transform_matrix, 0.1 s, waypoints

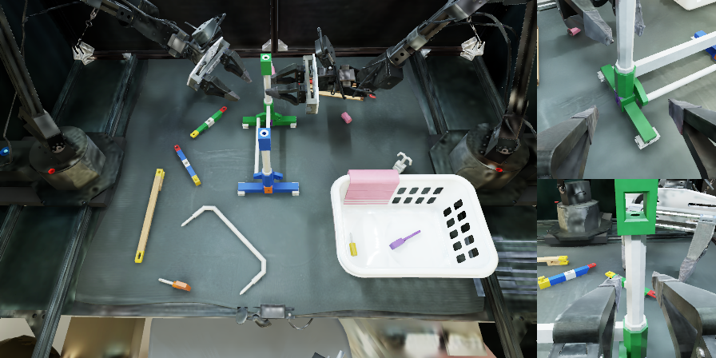R 157 11 133, -1 100 1, 100 1 0, 24. L 181 80 104, -39 -83 -40, -91 41 3, 59. Camera -399 -5 674, 50 2 -87, 1 -100 -2
right matrix: -0.002 1.000 -0.014 0.157 -0.006 0.014 1.000 0.011 1.000 0.002 0.006 0.133; gripper: 0.024
left matrix: -0.136 -0.912 -0.387 0.181 -0.377 0.409 -0.831 0.080 0.916 0.033 -0.400 0.104; gripper: 0.059

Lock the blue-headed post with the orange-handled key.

right matrix: -0.001 1.000 -0.019 0.156 -0.009 0.019 1.000 0.012 1.000 0.001 0.009 0.134; gripper: 0.023
left matrix: -0.137 -0.911 -0.390 0.182 -0.377 0.412 -0.829 0.080 0.916 0.034 -0.400 0.104
